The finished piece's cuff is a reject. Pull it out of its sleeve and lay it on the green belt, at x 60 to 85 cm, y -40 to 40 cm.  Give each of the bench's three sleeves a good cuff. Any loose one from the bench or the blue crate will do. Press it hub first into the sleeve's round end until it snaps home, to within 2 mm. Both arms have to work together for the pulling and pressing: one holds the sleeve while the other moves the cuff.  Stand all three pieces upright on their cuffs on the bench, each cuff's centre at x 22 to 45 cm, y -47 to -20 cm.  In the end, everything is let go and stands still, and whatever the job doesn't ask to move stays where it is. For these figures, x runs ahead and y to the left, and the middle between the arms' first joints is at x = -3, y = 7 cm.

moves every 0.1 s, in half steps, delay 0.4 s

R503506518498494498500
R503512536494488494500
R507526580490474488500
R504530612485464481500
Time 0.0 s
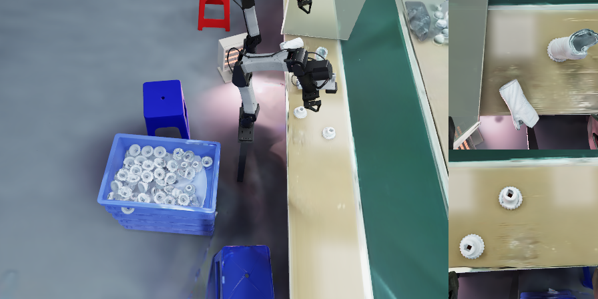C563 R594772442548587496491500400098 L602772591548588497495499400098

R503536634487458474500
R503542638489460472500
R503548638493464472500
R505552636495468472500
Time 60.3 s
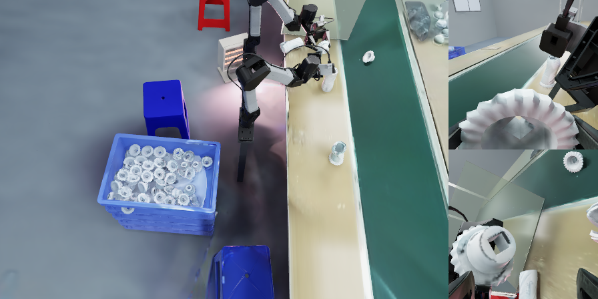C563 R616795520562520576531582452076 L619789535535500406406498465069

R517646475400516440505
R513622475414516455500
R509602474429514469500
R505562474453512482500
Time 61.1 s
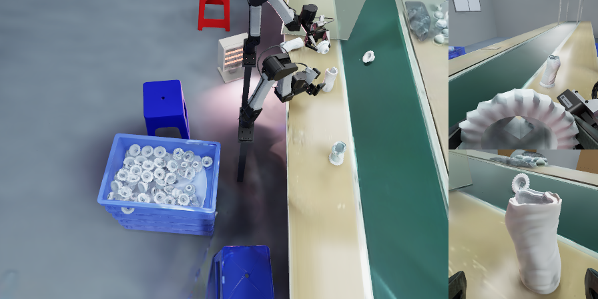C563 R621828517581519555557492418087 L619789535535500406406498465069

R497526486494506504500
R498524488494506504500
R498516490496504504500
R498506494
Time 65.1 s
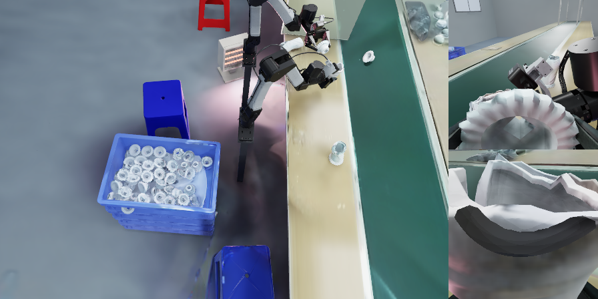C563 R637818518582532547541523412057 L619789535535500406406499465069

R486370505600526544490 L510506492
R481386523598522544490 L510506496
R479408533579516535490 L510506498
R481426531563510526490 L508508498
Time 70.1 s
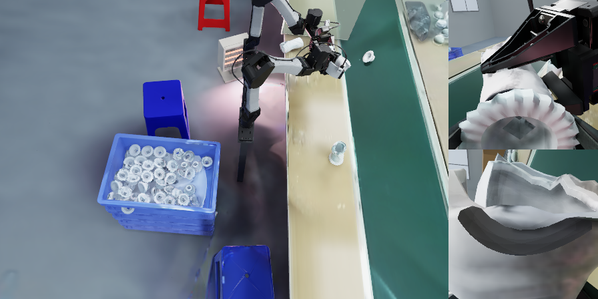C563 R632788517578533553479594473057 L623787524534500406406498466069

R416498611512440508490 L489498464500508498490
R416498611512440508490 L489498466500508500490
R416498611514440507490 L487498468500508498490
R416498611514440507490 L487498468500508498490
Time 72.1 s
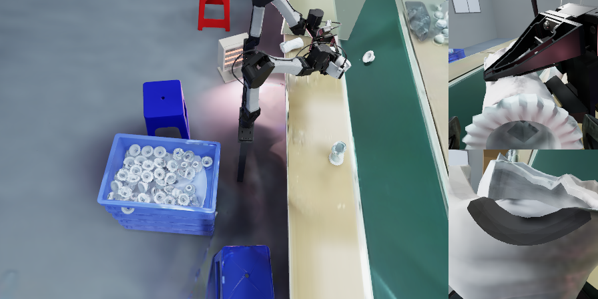C563 R633788516579533552479594473056 L624786523535499406406499465090

R520506403475510487490 L464518565499460536500
R515506373465510481490 L452518598498440548500
R496506350457510478490 L439528620498424556500
R478500347451506476490 L435538629500414558500
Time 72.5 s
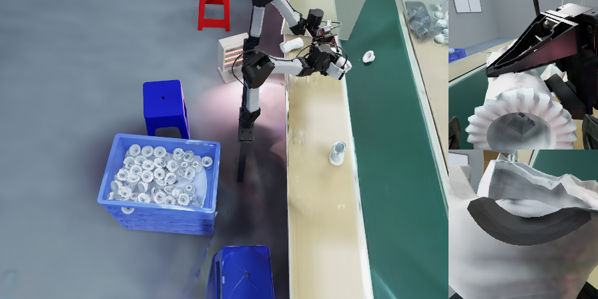C563 R634788513581533549478594473056 L624787523536501407407498464090

R462498349447504476490 L429556635502408558500
R454498352443504478490 L429564641506404558500
R451502356441506482490 L427574647512402556500
R453506356441506486490 L426576651518402551500
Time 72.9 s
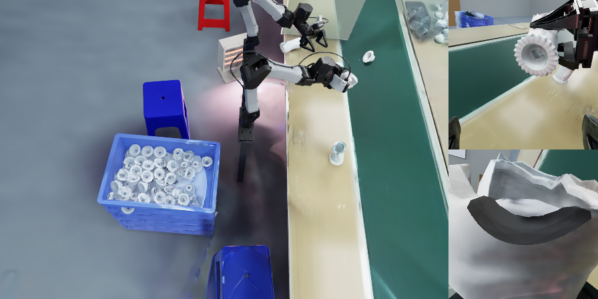C563 R638790489588533534481590461056 L614790537558517421425475439090

R453510358442508490490 L426568651526404541496
R453514358440510494490 L426558649531406535500
R453512360440510498490 L447556638541414524500
R455508358440510500490 L467564629547420518500
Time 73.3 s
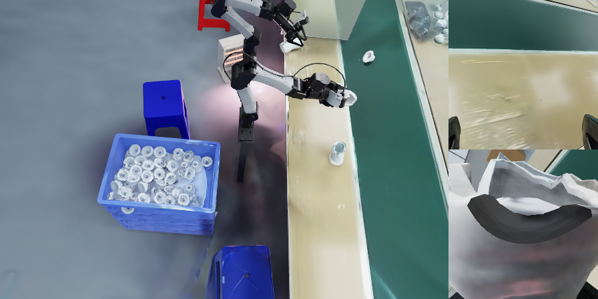C563 R632788460594530515484579441056 L597801557576547455471463412090

R457508360438508502490 L488566601542436510500
R459514359438508506490 L493578578539450513500
R465542365438504514490 L494558550526468509500
R469558369439500518490 L493534534514480505500
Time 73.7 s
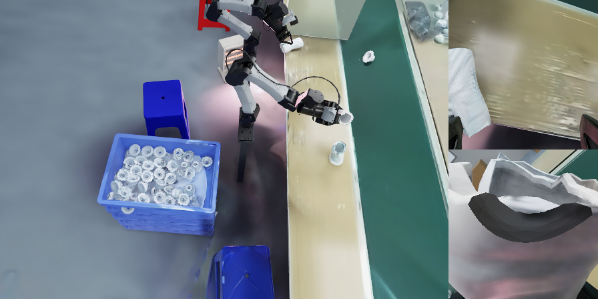C563 R624789431595529493476560424056 L585813577572569498517479404086

R478592401435490520490 L493520522508488502500
R485624431433482521490 L491520514504492504500
R491666474441474524490 L490522510504494504500
R494696500451472528490 L490522510504494504500
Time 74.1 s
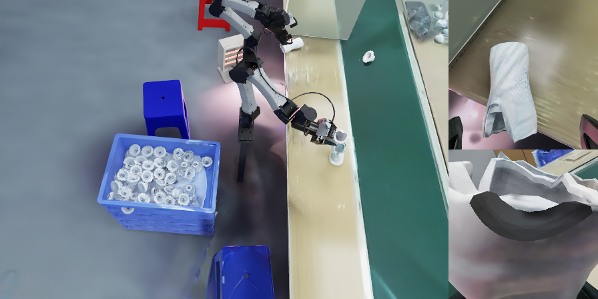C563 R616790403593525473465534412056 L585821587566571525538496408086

R497686516465474523490 L492518508502494504500
R497666522477478519490 L496510504
R497630522489484514490 L498506502
R495602520496488510490 L498504500
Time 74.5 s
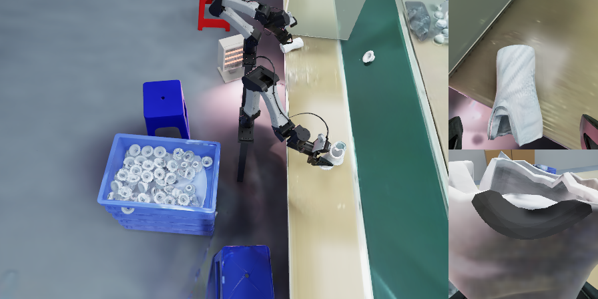C563 R614802388592518466465502406056 L585821588566570527540498409086

R495568518500490506490
R495550516504492506490
R495534516504494504490
R495524514504494504490
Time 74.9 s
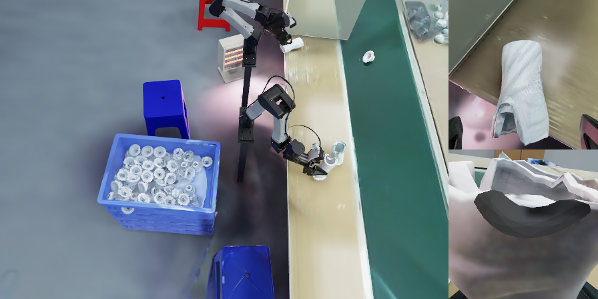C563 R614827389593521471474483405056 L584823589565570530543499410086

R495524514504494504490
R495524516504494504490
R495524516506494504490
R495524516506494504490
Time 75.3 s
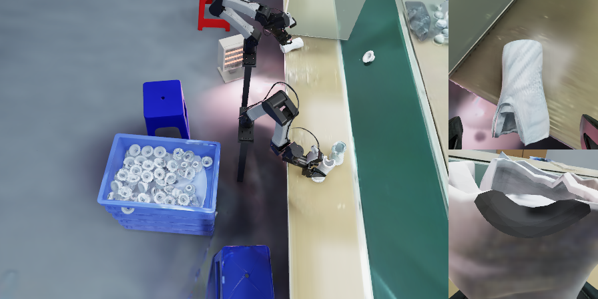C563 R614833389594521472476481405056 L584823589564570530543499410086

R495520514504494504490
R496512508
R496512508
R496512506
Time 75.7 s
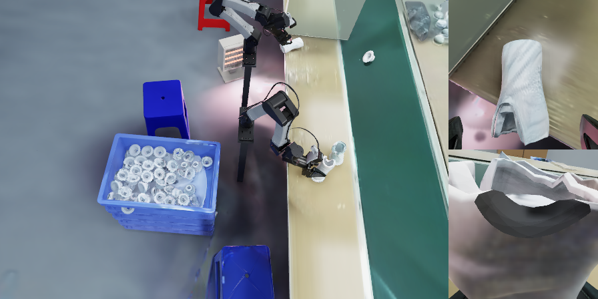C563 R614834389594521473476481405056 L584823589564570530543499410086

R498512504
R498512504
R498510504
R498510502
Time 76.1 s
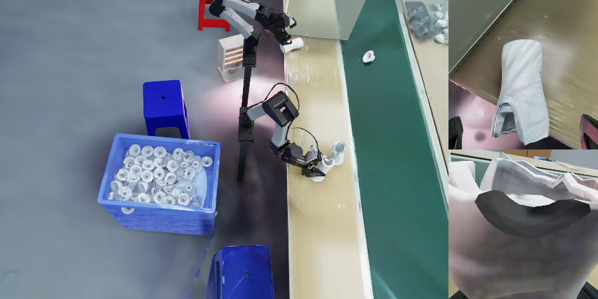C563 R614835390594522474479480404056 L584823589564570530543499410086

R498510502
R498510504
R498510502
R498510502504502502533 L508514504
R498508502504502502533 L516530507
R498506502504500502526 L529562515
R508476492494500494500 L537586521502504506500
R492462494492500492500 L533592519502508508500
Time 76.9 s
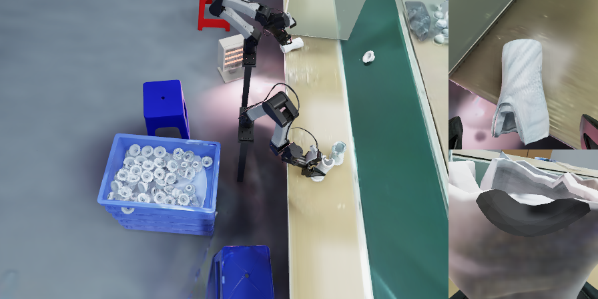C563 R613835390594521475479480404056 L584823589564571530543499410086

R476454499492500494500 L525588515502512510500
R434434504496506496500 L514562507502512508500
R406414508496508496500 L508544504500510508500
R386396498498522496500 L504522500500508504500
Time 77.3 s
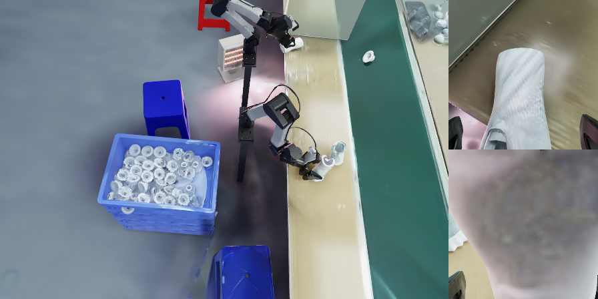C563 R612840392593527476479485403088 L591832592566568531546496411086

R380390491502532498500 L502510500
R379388479506544498495
R379384467508552498495
R370396461512564500494
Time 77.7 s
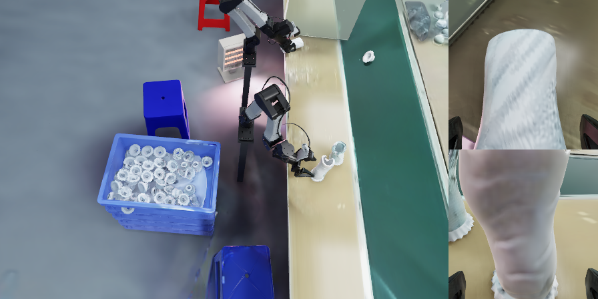C563 R599833393591529471473490404088 L594842594565570530543499410086

R362400455512572500500
R352408450508580500495 L502498498498500498460
R344426454510584500500 L502498498500500498460
R337462470514586499494 L502498500500500500460
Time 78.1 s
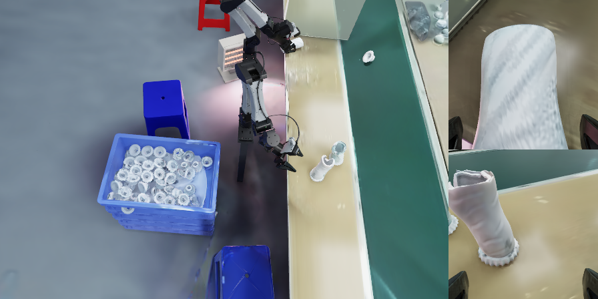C563 R578820392581537455451500413083 L594842594565570529542500409086

R333484480514588499500 L502498500500500500460
R336508490512588498495 L502498500500500500460
R338526498512586498500 L502498500500500498460
R338550510516586497495
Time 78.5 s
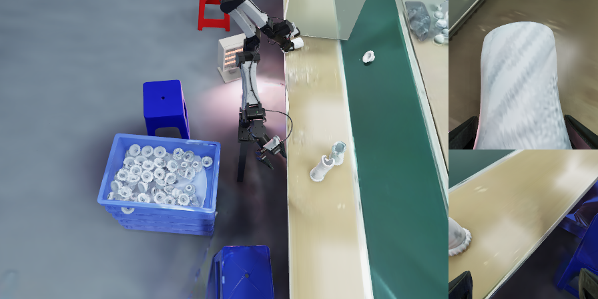C563 R554813388556547432420510441077 L594843594565570529541500409062

R341570522522584495500
R341572524520582495495 L500480500
R341572524518582495500 L500460498498500500490
R345578526520578495495 L513418481486500503490
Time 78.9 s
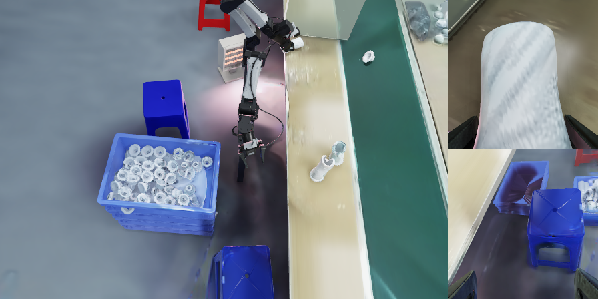C563 R528816387521554419402516485071 L594843594565570529541499409062

R349582530520576495500 L535378465476502501490
R359594531520572495500 L573366427450498500490
R367600533520570495500 L590382397428496505490
R381616535522564493500 L593430372411490523490
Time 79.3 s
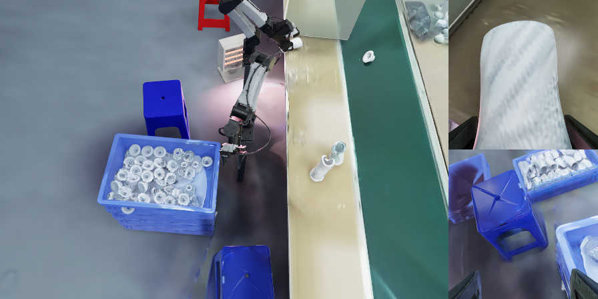C563 R506826389492562422405519524066 L592842594563573529541501409062

R389622532520562495500 L587464355399486536490
R401622522518554499500 L586476345396478544490
R409624515516550501500 L584472341396474548490
R421630515516546503500 L580470341400470556490
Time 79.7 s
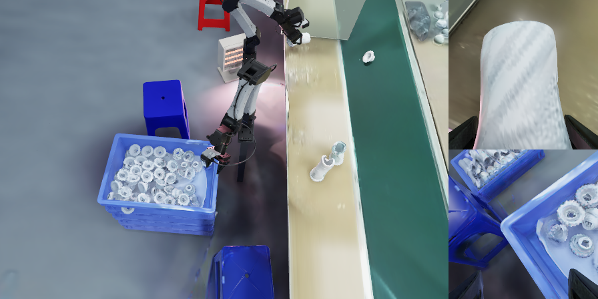C563 R483842392468571437422518560063 L599825587557581516542488410062

R431636515516542505500 L576468343404470564490
R438632514516540505500 L574466345411468571490
R442626514516538507500 L572462347415468575490
R448590510510530510500 L570466351421468579490
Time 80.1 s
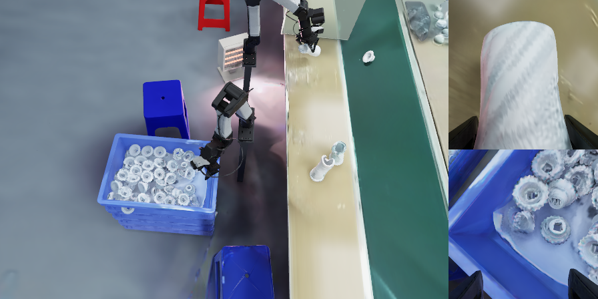C563 R469870397457580458444513582063 L614825564530592475560461430062

R456560506506524512500 L565470355425470583490
R466524503504516512500 L551492378437476574490
R472504501502510510500 L540510398446480564490
R478494501500508510500 L519514431464488543490
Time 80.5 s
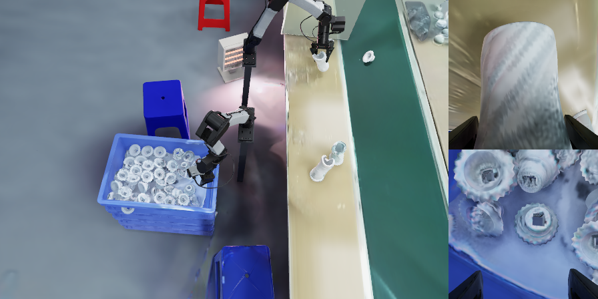C563 R462894399453584474459505591063 L628824544504582442585466459062

R480492499500506508500 L508508454475492529490
R482494501500504508500 L503492470483496515490
R484494501502504508500 L505482476486498507490
R486496501502504506500 L505482478490500504490
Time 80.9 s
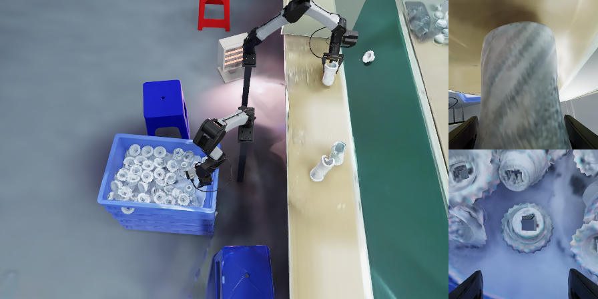C563 R460901399450584479465503594063 L637829528487562422597490476062

R490498502 L503484480490500504490
R496500502 L503486480492500502490
L501488482492500504490
L501490484494502502490
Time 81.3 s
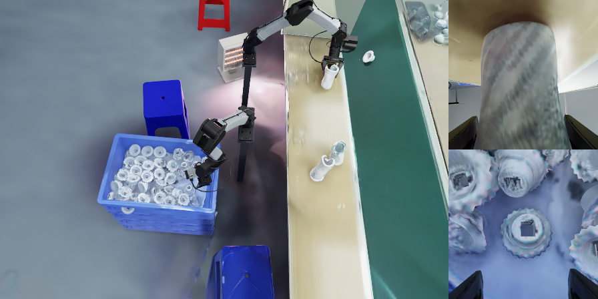C563 R458900399448583479466502594063 L637830526485556419598497480062

L502492490
L500496496
hold
hold
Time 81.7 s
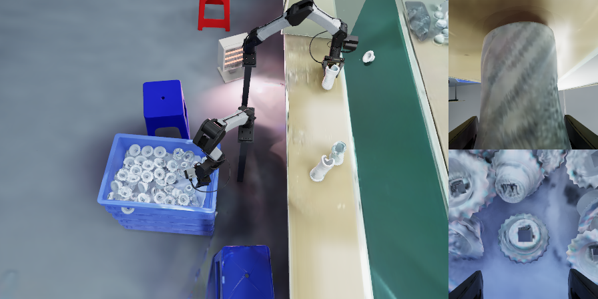C563 R457900399447582480467501594063 L637829524485555418598497480062

hold
hold
hold
hold
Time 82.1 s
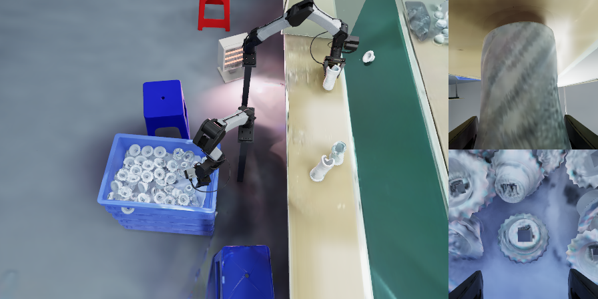C563 R457900399447582481467501594063 L638828523484553417598497479062

R492514496 L500506500
R484528493498500498500 L498510500500500496490
R467554487496498496500 L496518500500500490490
R457570482494498494500 L488528500500500488490
R457574478494494494500 L480522503500500494490
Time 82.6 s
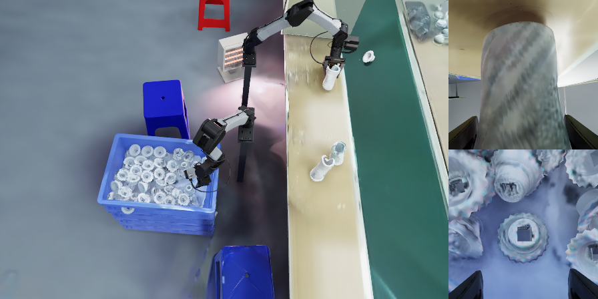C563 R457900399447582481467501594063 L638828523484553417598497479062

R465566475496492496500 L482510505502500494490
R481546479498490496500 L484512505
R489530482498490498500 L486512505
R498514488498492498500 L486512505506500500490
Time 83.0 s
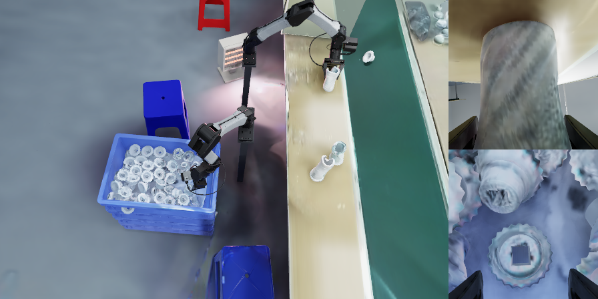C563 R451910398447583481471503596063 L638831523487552416598492480062

R500506490498492498500 L486512505506500500490
R504502492500492498500 L486512505506500500527
R502500492500494500500 L486512505508500500527
R504500492500494500500 L486512505508500500522
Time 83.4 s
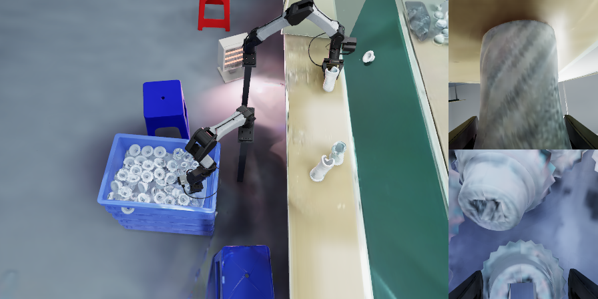C563 R447918396448583480470505595063 L638831523488551415597490480062

R504500492500494500500 L494500504506498498500
R504500492500494500500 L500490504
R502500494 L502484504
R502500496500496500460 L504484502
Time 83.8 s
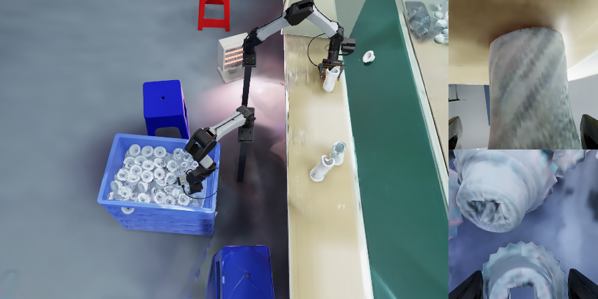C563 R446918396449583479470505595063 L636834523487552416597491479087

R502500496498498500460 L504490502
R502500498498500500460
R500500498498500500461
R500500500500500500461
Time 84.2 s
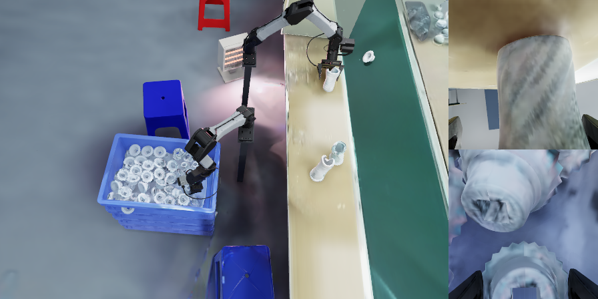C563 R447918396449583479468505595052 L636834523488554417597491479087

R500500500500500500461
hold
hold
hold
